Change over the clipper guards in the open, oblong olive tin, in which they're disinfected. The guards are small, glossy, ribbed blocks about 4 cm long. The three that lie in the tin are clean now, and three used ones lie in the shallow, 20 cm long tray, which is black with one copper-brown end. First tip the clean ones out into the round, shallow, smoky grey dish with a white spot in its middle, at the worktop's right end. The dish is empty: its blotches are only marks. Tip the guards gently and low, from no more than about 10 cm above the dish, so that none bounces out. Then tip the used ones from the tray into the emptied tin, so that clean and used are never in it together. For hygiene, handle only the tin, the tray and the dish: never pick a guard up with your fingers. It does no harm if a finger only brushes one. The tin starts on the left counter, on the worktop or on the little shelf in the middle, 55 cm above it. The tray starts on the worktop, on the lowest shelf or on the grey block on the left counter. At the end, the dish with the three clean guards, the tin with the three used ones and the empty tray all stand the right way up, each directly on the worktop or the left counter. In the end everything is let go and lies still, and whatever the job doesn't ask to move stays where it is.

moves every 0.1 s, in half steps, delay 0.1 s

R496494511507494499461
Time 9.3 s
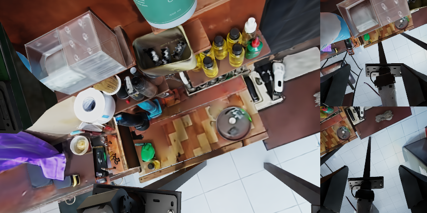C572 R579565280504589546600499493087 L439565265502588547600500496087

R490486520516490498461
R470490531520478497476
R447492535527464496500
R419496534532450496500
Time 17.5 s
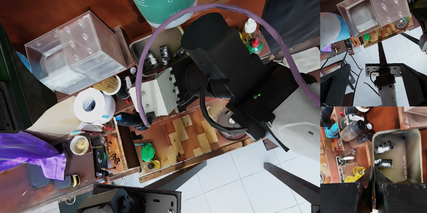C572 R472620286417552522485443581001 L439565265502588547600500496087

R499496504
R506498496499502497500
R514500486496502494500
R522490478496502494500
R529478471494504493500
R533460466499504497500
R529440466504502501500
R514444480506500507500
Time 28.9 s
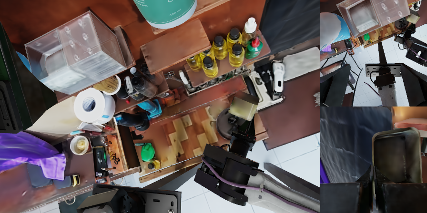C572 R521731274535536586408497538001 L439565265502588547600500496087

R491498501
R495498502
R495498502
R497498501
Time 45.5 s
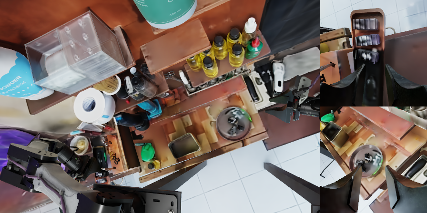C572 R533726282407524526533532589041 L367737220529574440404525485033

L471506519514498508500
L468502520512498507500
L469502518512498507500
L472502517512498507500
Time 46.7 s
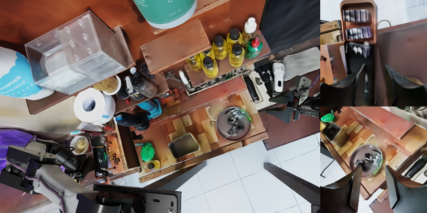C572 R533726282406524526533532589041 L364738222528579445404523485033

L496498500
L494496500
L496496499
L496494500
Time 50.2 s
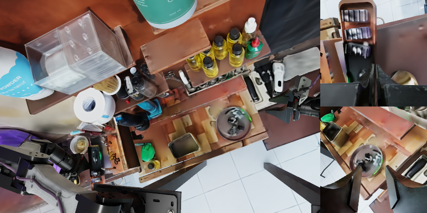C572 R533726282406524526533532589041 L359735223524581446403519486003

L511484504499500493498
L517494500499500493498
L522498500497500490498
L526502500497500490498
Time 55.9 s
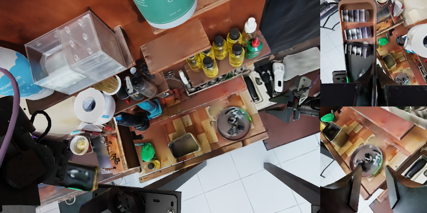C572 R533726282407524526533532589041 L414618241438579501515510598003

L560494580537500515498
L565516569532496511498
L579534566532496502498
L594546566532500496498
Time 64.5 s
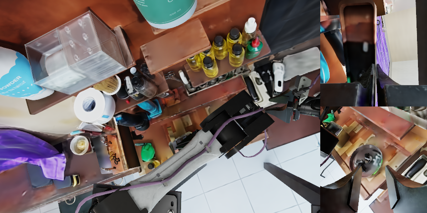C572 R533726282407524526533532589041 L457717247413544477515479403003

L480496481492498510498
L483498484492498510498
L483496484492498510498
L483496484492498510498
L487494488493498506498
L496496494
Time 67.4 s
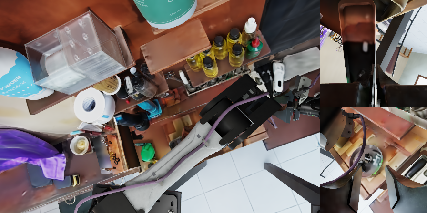C572 R533726282407524526533532589041 L473726248435574481569545443003

L590560581579456463498
L592560588580458461498
L590558592581458459498
L584558592581458459498
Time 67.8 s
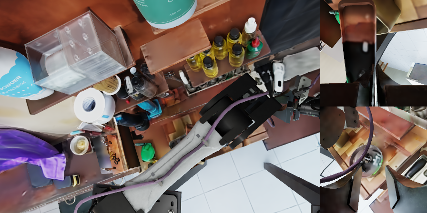C572 R533726282407524526533532589041 L478734251445583491581551472003

L576560591581460459498
L571560593581460459498
L564558593581462459498
L563550601582462457498
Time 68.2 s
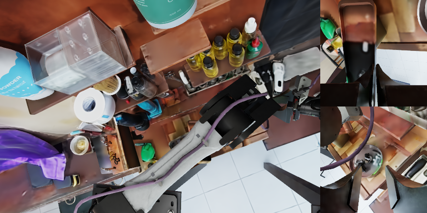C572 R533726282407524526533532589041 L480740254452587503587548496003

L559544606582462457498
L553536610584462458498
L547528614584462458498
L533524610583464460498
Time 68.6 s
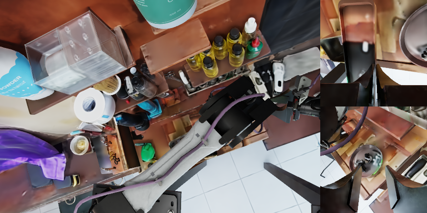C572 R533726282407524526533532589041 L483745261459589520591537521003

L522518606580466461498
L514518598574470467498
L510516592568474469498
L509528579555480475498
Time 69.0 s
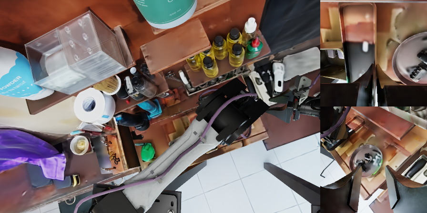C572 R533726282407524526533532589041 L479750267462585537589522541003

L507538569548484478498
L509544559538488481498
L516544556533490481498
L526534560531492482498
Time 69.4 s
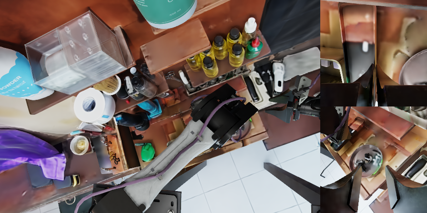C572 R533726282407524526533532589041 L474758266461583539587519545003

L533528563532494480498
L532514556528494483498
L528502548525494486498
L527494545522494487498
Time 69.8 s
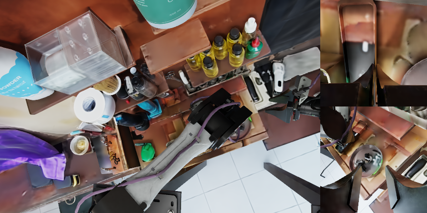C572 R533726282407524526533532589041 L474763267462583540587517547003

L527494545522494487498
L529494546523494486498
L530494549525494486498
L530494549525496486498
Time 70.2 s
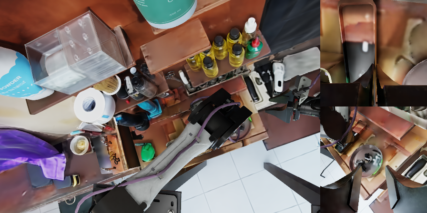C572 R533726282407524526533532589041 L473763267461583540587518547003

L530494549525496486498
L529494546523496486498
L530494544523496486498
L529494542520496487498
L525496534518498488498
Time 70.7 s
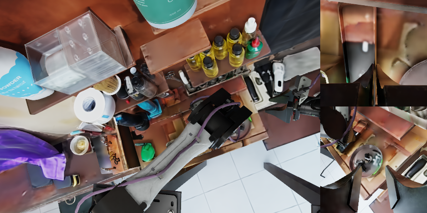C572 R533726282407524526533532589041 L474763269461582543586515548003

L521496528513500490498
L517498522510500491498
L512498513505500493498
L508500507
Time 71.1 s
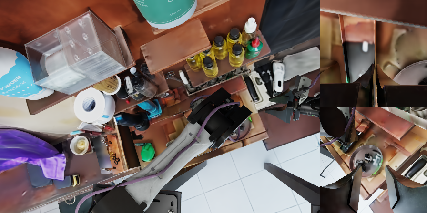C572 R533726282407524526533532589041 L476763272464581547586509550003

L504500501
hold
hold
L501500498498502499530
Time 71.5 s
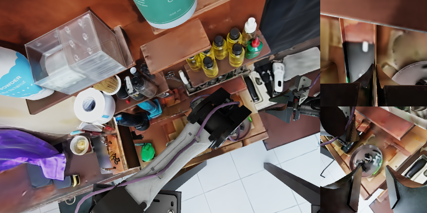C572 R533726282407524526533532589041 L477762273465581548586508550003

L501500498498502499530
L501500498498502499524
hold
hold
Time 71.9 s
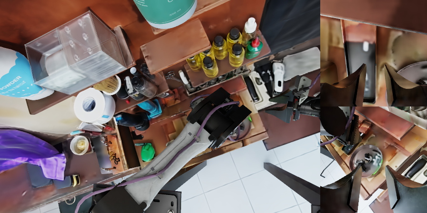C572 R533726282407524526533532589041 L477762273465581548586507550032

hold
hold
hold
hold
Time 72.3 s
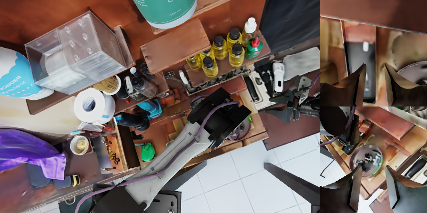C572 R533726282407524526533532589041 L477762273465580548586508550032

L504480510514494508500
L504460521528490516500
L523444533543492511500
L545432538552498506500
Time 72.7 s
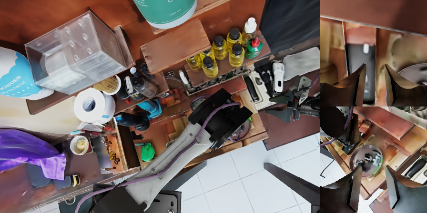C572 R533726282407524526533532589041 L477761274462577552586507551032

L555414520548510504500
L559400504543520500500
L545402490532522502500
L534414486523520501500
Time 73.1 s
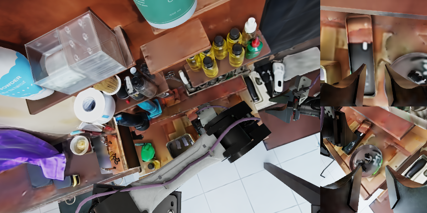C572 R533726282407524526533532589041 L480751271464566566590506543032

L515450495517510500500
L502476501511502500500
L505490509509498499500
L505490509509498499500
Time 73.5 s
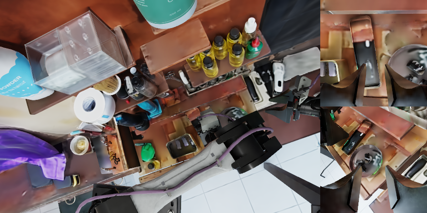C572 R533726282407524526533532589041 L480745268467562571593507537032

L506490507509498499500
L505490509509498499500
L505492509509498499500
L505492509507498499500
L506492507507498499500
L507494505
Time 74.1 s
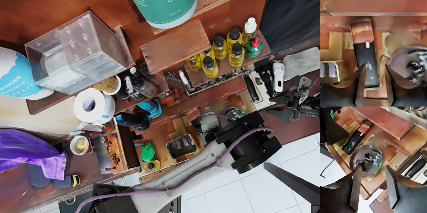C572 R533726282407524526533532589041 L480744268466561572592506538032

L507496503
L507498503
L506500502
L506500502
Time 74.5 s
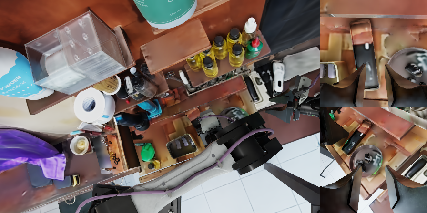C572 R533726282407524526533532589041 L480744269466560573592505538032

hold
hold
hold
hold
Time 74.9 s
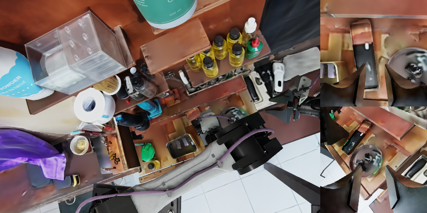C572 R533726282407524526533532589041 L480744269466560573592505538032

hold
hold
hold
hold
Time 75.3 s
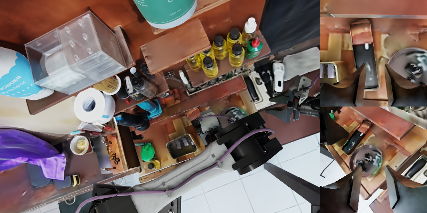C572 R533726282407524526533532589041 L480744269466560573592505538032

hold
hold
hold
hold
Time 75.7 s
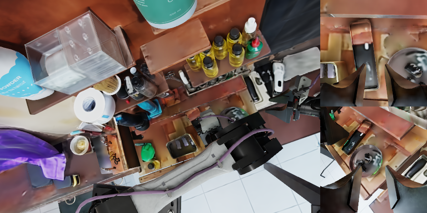C572 R533726282407524526533532589041 L480744269466560573592505538032

done
